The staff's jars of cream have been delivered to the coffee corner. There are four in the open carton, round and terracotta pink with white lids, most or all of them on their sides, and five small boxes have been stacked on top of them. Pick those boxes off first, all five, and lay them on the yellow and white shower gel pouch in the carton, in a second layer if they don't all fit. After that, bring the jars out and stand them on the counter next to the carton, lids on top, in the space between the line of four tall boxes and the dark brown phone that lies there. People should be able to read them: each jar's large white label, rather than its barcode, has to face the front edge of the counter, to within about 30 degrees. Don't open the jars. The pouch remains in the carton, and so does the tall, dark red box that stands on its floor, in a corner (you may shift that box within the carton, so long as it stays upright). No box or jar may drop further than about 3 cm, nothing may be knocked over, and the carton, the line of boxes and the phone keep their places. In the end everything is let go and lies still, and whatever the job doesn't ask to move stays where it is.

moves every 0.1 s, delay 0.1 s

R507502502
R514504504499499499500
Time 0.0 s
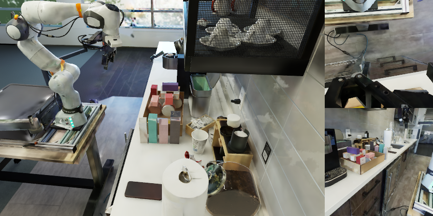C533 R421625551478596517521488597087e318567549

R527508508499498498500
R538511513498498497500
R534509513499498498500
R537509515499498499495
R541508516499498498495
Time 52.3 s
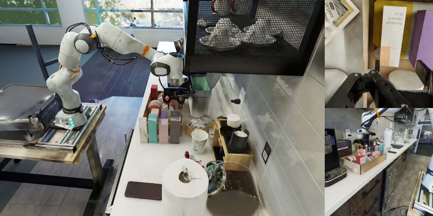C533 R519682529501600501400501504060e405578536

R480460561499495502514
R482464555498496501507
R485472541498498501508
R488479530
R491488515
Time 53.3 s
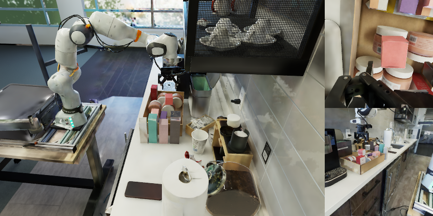C533 R512666554501600501400501495079e395571544

R500498499
R501498499
R501498499
R502499499
R502499499
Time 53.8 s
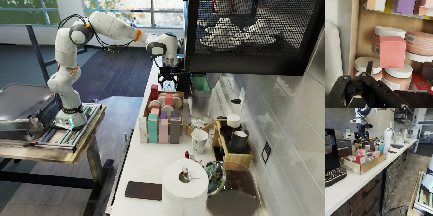C533 R512666554500600501400500497079e395571544

R502500499
R502500499
R502500499
hold
hold
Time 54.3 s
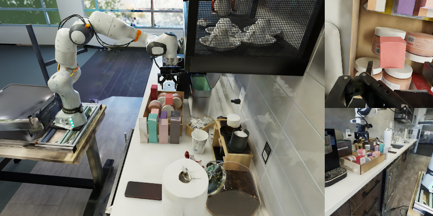C533 R512665554500600500400500497079e395571544

hold
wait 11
R500507501
R500515501500499500500
R500528501
R500539500
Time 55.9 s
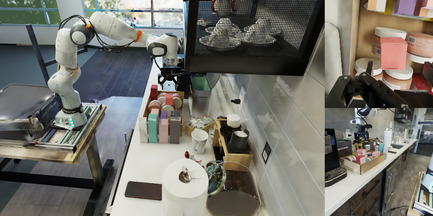C533 R512667554499600500400499497079e397571544

R501540500
R500537500
R500525500
R499514500
R499507499500500498460
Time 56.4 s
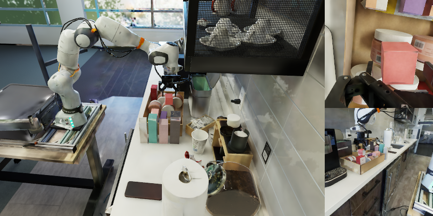C533 R512680554498600500400498496079e401574543

R499505499500500498460
R499504499500500497460
R499504499500500497460
R499503499500500498460
R498503499500500498460
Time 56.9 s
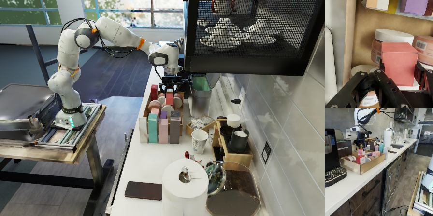C533 R513681554498600500400498496045e401574543

R498498497500500498460
R498492494500501498460
R499488480500502499460
R502484467500504499490
R502484470500503499490
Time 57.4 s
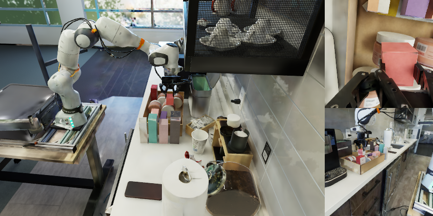C533 R513680551499600500400499497044e401574543

R504485465501503499490
R505487463501503500490
R506488459502503500490
R507491455502503501490
R508495455503503501490
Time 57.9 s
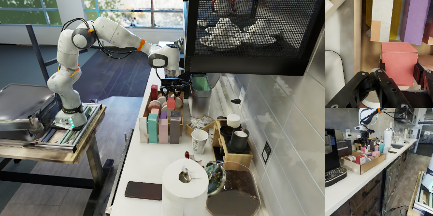C533 R515678536501600498400501504044e401574540

R509498459503503501490
R508499472503502501490
R507503480504501501490
R507505486504500501490
R507506487504500501490
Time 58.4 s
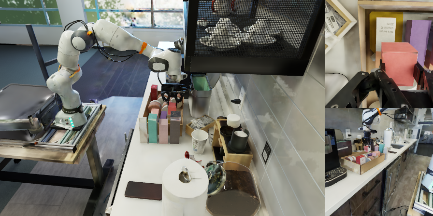C533 R517679522500600497400501509044e402576536

R507505488504500501490
R507503489504500500490
R506500494504499500490
R506501497504499500490
R505502500504499500490
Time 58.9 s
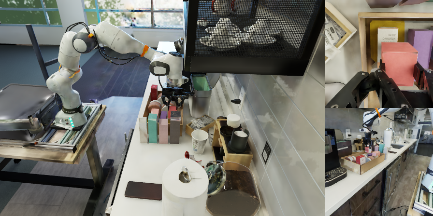C533 R517682517499600497401500511044e405578534

R505504500503499499490
R505505500503499499490
R506505500503499499490
R505502500503499499490
R505500500503499499490
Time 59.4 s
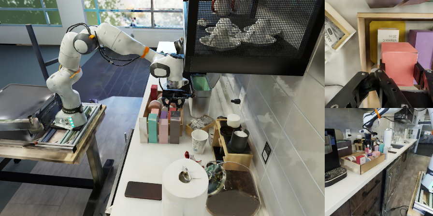C533 R517685517498600497401499511044e406579534

R506497500503499498490
R506496500503499498490
R506496500503499498490
R505496500503499499490
R504497500503499499490
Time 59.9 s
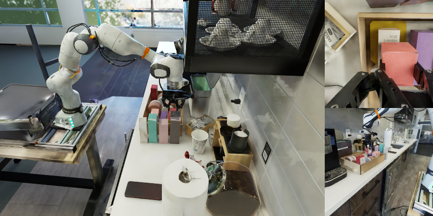C533 R518685517499600498401499511044e406579534

R503498500
R502499501
R501500502
R500501503
R500501503
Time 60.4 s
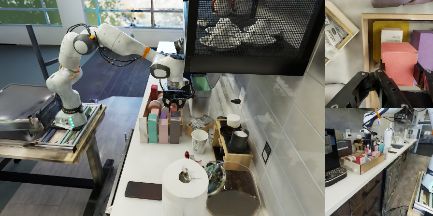C533 R519684516500600500401500510044e406580533

R499500502
hold
hold
R498499499
hold
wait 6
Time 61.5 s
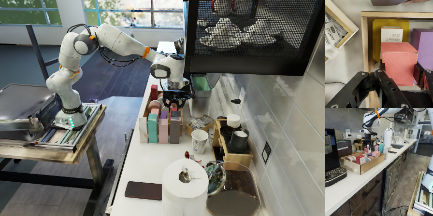C533 R519685517500600501400500510044e406580533

R500499500500500500514
R500499500500500500511
R500499500500500500511
hold
hold
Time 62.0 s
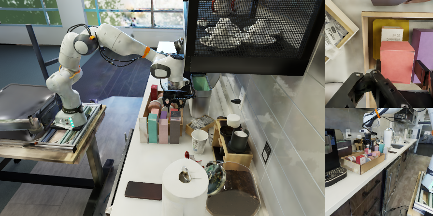C533 R519684517500600501400500510055e406580533

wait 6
R499493501500501500500
R499486502500503500500
R498480506500509500500
R497477511500514500500
R497480517500520500505
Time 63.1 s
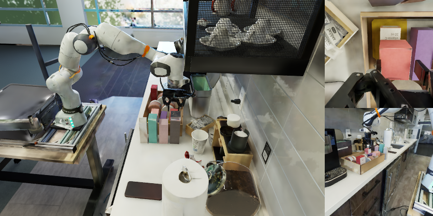C533 R518681517499600501401499514055e405579534

R496484521499524500505
R495490524499527500507
R494495524499528500500
R492498522499529500505
R490499520499529500500
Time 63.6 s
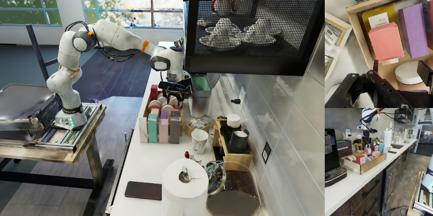C533 R518676525499600501409499542064e403577536

R490499519499530500505
R491499520499530499500
R492499520499530499505
R492499520499529499500
R493500520498529498505
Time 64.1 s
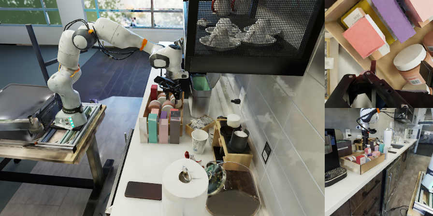C533 R516676534498600501430498572071e402575540

R493500519498529498500
R494500519498530498506
R494500519499530498500
R495500519499530498506
R495500519499529497500
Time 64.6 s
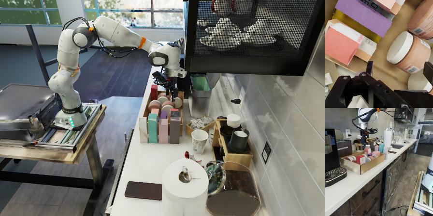C533 R514676542497600501460498592079e400574543

R495502520498529497505
R494503519498528498500
R495502513499521498500
R496503510499518498500
R497504508499517497500
